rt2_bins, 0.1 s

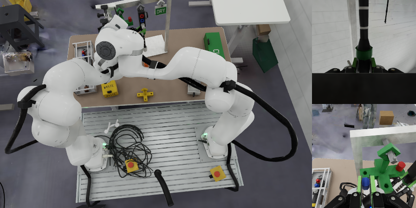R 516 159 425, 86 4 -52, 5 -100 0, 16. L 581 19 309, 56 -80 21, 82 58 0, 26. Camera -182 3 1127, 34 -2 -94, -9 -100 -1

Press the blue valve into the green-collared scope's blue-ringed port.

0 128 117 126 131 135 137 255 128 128 128 128 128 128 255
